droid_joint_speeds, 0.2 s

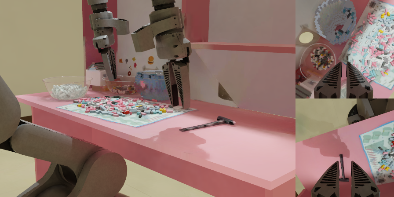R joints 55 -70 -164 -121 -27 23 56, 407 -356 73, 13 -12 -98, 28 96 -8, 44. L joints -14 34 107 -93 -100 70 10, 536 111 84, 16 -5 -99, -81 -57 -11, 18. Camera -276 -986 258, 66 73 -19, 74 -67 0

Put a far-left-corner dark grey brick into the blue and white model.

[-0.08, -0.29, 0.02, -0.03, -0.41, 0.14, 0.02, 0.62, -0.11, -0.27, 0.46, 0.32, -0.26, -0.33, -0.15, 0.84]
